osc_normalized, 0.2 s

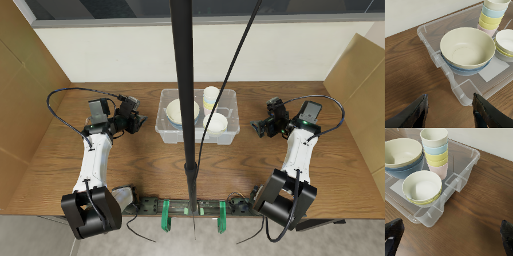R 297 -272 238, 71 48 -52, 56 -83 -1, 93. L 307 220 240, 71 -47 -52, -55 -83 1, 45. Camera -190 -15 882, 56 3 -83, 2 -100 -2

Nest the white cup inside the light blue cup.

done
